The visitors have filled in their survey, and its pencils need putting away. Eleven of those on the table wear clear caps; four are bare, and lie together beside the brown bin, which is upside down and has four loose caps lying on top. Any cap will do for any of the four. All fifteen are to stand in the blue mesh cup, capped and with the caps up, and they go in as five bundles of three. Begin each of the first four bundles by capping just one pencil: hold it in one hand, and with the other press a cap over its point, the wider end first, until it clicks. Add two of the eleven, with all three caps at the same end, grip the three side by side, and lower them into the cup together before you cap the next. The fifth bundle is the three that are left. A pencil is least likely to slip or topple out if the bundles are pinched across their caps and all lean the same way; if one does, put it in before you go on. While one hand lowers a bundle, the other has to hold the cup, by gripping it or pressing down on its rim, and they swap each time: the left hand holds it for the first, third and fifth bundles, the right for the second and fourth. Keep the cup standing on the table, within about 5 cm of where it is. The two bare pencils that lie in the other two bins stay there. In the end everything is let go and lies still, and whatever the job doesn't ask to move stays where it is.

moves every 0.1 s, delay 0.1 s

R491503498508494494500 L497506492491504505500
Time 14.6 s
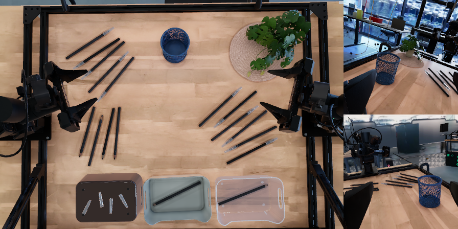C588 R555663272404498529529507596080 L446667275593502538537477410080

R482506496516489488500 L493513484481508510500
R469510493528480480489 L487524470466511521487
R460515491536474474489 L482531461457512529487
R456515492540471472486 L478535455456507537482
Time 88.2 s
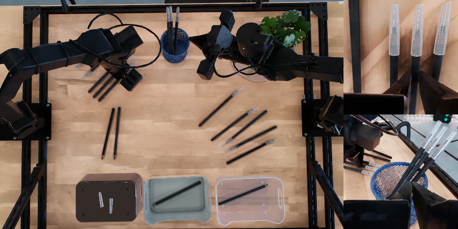C588 R510683310416539537540500591000 L454714294500600501573500431008

L500500500500501500507
L500500500500500500505
hold
hold
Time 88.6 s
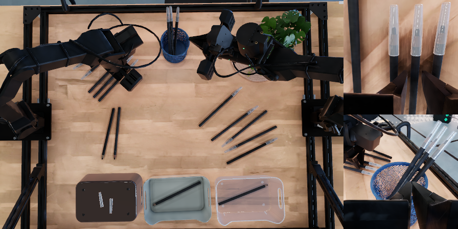C588 R510683310416539537540500591000 L454714294500600501572500431014

hold
hold
L504487504500500500515
L508474508500500500515
L516473516500500500540
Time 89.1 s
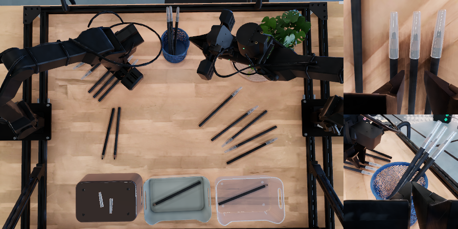C588 R510683310416539537540500591000 L456708297500600501573500431033

L521478521500500500537
L514489515500500499524
L504496505500501500507
hold
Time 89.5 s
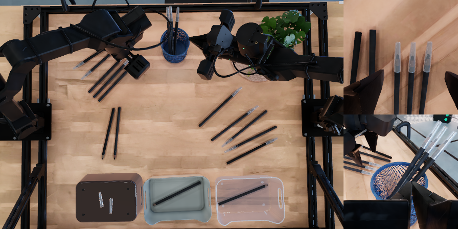C588 R510683310416539537540500591000 L460704302500600501573500431063

hold
hold
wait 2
R500505500 L500508500
R499509500 L500515500
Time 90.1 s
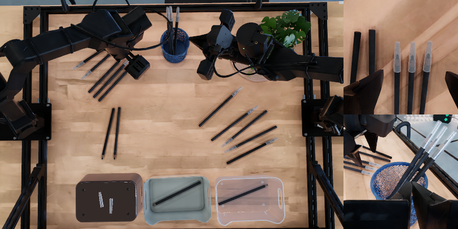C588 R510684310416539537540500591000 L460706301500600501572500431064

R500514500 L501522500
R500514499 L501525500500499500500
R500513500 L500519500
R500511500 L500510500
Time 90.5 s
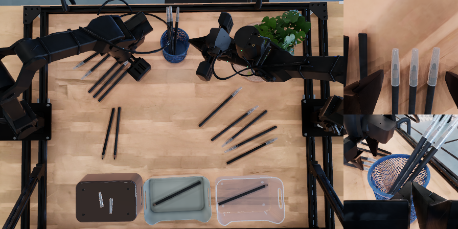C588 R510688310416539537540500591000 L461714301500600501573500431064

R500508499 L501502500
R500506499
R500505499 L500500500500500500460
R501504500 L500500500500500500460
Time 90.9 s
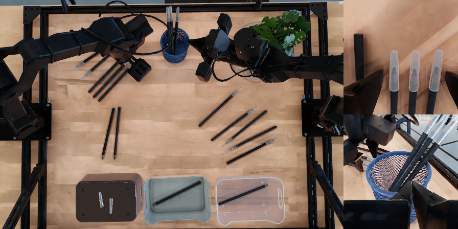C588 R509689310415538538540500591000 L460714301500600501573500431042

R501504499 L500500500500500500460
R501504499 L500500500500500500467
R501504499 L500500500500500500471
R501504499 L500500500500500500471
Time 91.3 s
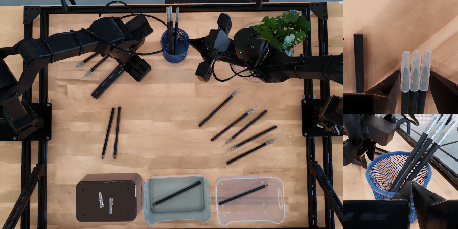C588 R509689310415538538540500591000 L461714301500600501573500431029

R501504499 L500500500500500500471
R501504499
R501504499
R501504499
R501504499
R501504499
R501504499
R501504499
R501504499
R501505499 L500487500
R501506499 L500475500
R501506499 L509454503508498492490
R501505499 L517440504515496485490
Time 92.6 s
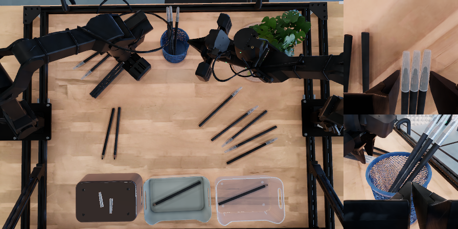C588 R509689310415537538540500591000 L462702302506600507574500432029

R502505499 L524433505520494479490
R502505499 L525434506521494478490
R502505499 L528435507523493476490
R501504499 L530435507525492474490
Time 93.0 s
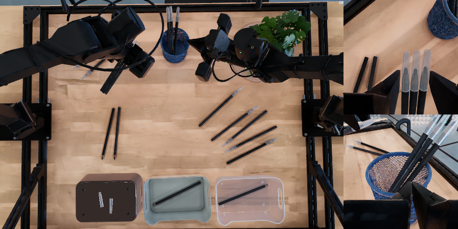C588 R509689310415537538540500591000 L474676304533586538579497439029

R501504499 L532436507528491471490
R501505499 L534437508530491469490
R501504499 L534443511531491468490
R501505499 L534448514530490468490
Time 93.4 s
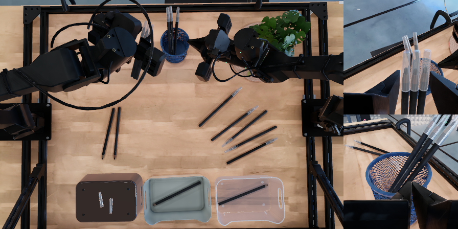C588 R509689310415537538540500591000 L486655308553549569582489444029

R501504499 L532466521519494480490
R501505499 L531481527509497491490
R501504499 L524494525503499498490
R501505499 L518499518502499499490
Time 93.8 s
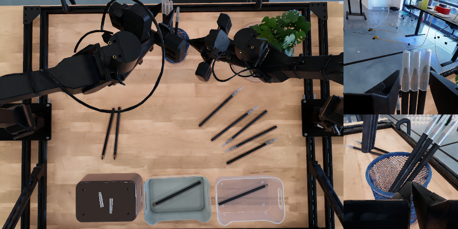C588 R509689310415537538540500591000 L499645318556525579583484447029

R501504499 L508500510
R501505499 L502499503
R501504499 L500507499
R501505499 L500515498
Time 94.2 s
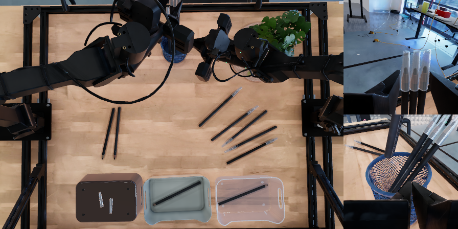C588 R509689310415537538540500591000 L500646320555524580583484447028

R501504499 L500526498
R501505499 L501535497
R501504499 L501539496
R501505499 L501538496
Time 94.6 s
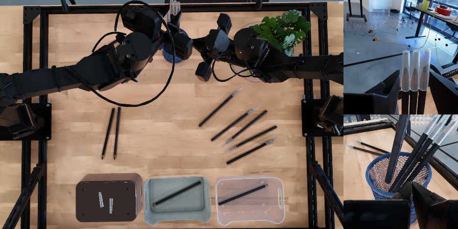C588 R509689310415537538540500591000 L501661318556524580583484447028

R501504499 L500534497
R501505499 L501529497
R501504499 L500522498
R501505499 L500519499
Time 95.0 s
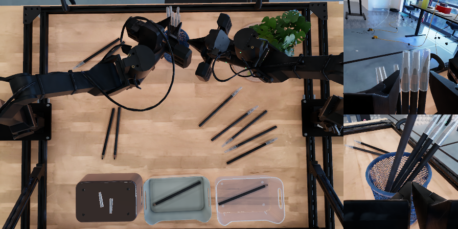C588 R509689310415537538540500591000 L501671317555524580583484447028

R501504499 L500514499
R501505499 L500511499
R501504499 L500505500
R501505499 L500502499
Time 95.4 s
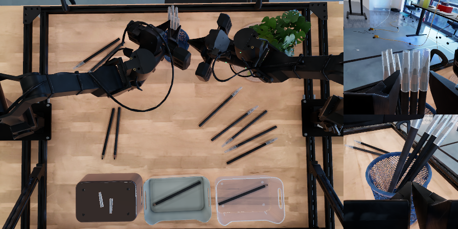C588 R509689310415537538540500591000 L501674317555524580583484447028

R501504499
R501505499
R501504499
R501505499
R501504499
R501505499
R501504499 L500500500500500500514
R501505499 L500501500500500500511
R501504499 L500500500500500500509
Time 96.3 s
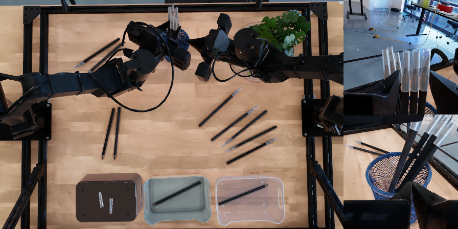C588 R509689310415537538540500591000 L501675317555524580583484447038

R501505499
R501504499
R501505499
R501504499 L493498490
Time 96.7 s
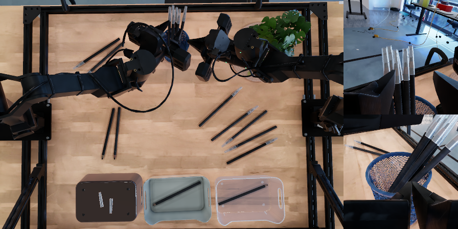C588 R509689310415537538540500591000 L501675316555524580583484447038

R501505499 L484497479
R504494497 L473501461494504500500
R507483496 L465505449489508500500
R523480482496501498514 L462515444480512503500
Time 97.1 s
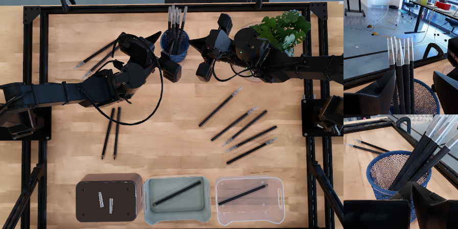C588 R512686308416540537541500591001 L489675300561532573579479443038

R537483468493503499506 L463522444475514506500
R524493449478511497506 L464524444471513508500
R503498439466518495500 L464524442471511510500
R491497434461522495508 L463523443472506513500
